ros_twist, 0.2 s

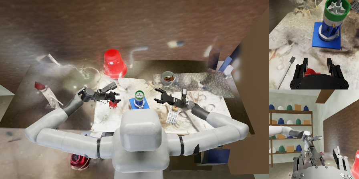R 329 -121 318, 17 89 42, 98 -18 0, 68. L 396 145 167, 29 -66 -69, -92 -39 0, 49. Camera -124 25 1135, 52 -1 -86, -3 -100 -1

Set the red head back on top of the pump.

right_twist: {linear: {x: 0.000, y: 0.000, z: 0.000}, angular: {x: 0.00, y: 0.00, z: 0.00}}
right_gripper: {position: 0.068}
left_twist: {linear: {x: -0.009, y: 0.119, z: -0.056}, angular: {x: -0.20, y: -0.08, z: 0.01}}
left_gripper: {position: 0.050}
